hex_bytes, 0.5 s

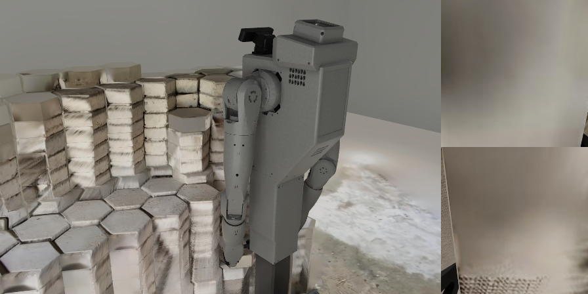R 176 1181 1839, -96 26 14, -24 -96 17, 90. L 69 1183 1759, 8 26 96, 26 92 -27, 79. Camera 1836, 0 34 94, 100 0 0

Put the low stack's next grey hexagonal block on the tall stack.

82D7ED8077F48068020008068017FB80080080095E
